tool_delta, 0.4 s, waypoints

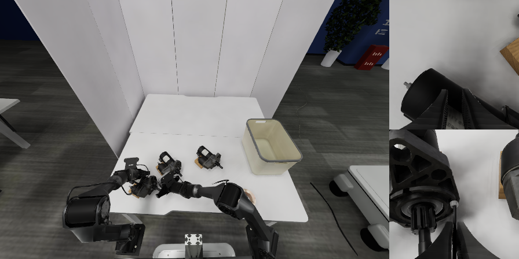R -180 854 367, -70 61 37, 61 24 76, 3. L -319 818 418, -5 87 50, 100 0 9, 13. Camera 913, 1 72 69, 100 -2 0

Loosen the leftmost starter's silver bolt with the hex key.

R506503499496502448497 L490500502500495500499
